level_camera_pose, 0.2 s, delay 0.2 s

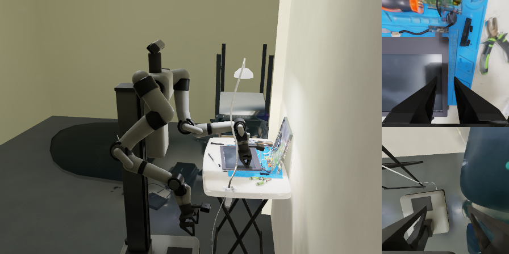R 16 966 1293, 34 94 -7, -20 0 -98, 89. L 310 836 1677, 21 98 -1, -4 0 -100, 35. Base. Camera 876, 0 34 94, 100 0 0
R504742573534594493480500402089 L578709669521598499496500400035 B500500500

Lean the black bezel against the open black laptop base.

L577709670521598499496500400035
